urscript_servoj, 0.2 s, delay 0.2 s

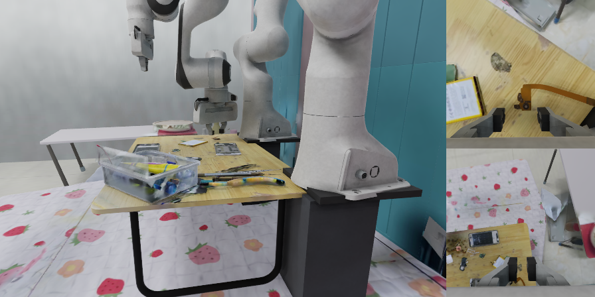R joints 19 -18 -28 -147 -11 130 49, 413 -319 265, -1 0 -100, -9 -100 0, 12. L joints -36 37 -33 -126 42 151 -3, 156 -256 31, 0 2 -100, -81 -59 -1, 42. Camera 297 720 198, -16 -96 -23, -99 17 0
servoj([0.3286, -0.3217, -0.4864, -2.5718, -0.1900, 2.2666, 0.8567]) # right
rq_move(215) # right
servoj([-0.6257, 0.6441, -0.5710, -2.2015, 0.7354, 2.6276, -0.0512]) # left
rq_move(118) # left

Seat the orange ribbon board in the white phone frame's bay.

rq_move(206) # right
servoj([-0.6682, 0.7055, -0.5260, -2.1511, 0.7797, 2.6587, -0.0681]) # left
